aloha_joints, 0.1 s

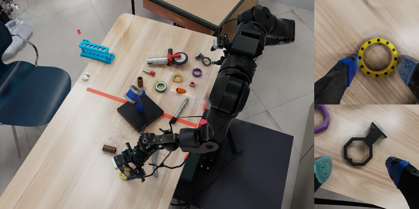R joints -44 39 13 71 8 20 19, 142 -350 54, 70 10 -71, 37 -90 24, 63. L joints -7 -7 -17 64 -15 25 40, 280 317 12, 34 36 -87, 72 -69 0, 45. Camera -20 739 1240, 21 -52 -83, -93 -38 0
[-0.115, -0.124, -0.292, 1.119, -0.264, 0.437, 0.692, 0.49, -0.769, 0.680, 0.235, 1.240, 0.141, 0.346, 0.323, 0.68]

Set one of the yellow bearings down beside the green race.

[-0.115, -0.124, -0.288, 1.119, -0.263, 0.441, 0.692, 0.00, -0.765, 0.680, 0.235, 1.247, 0.142, 0.344, 0.316, 0.69]
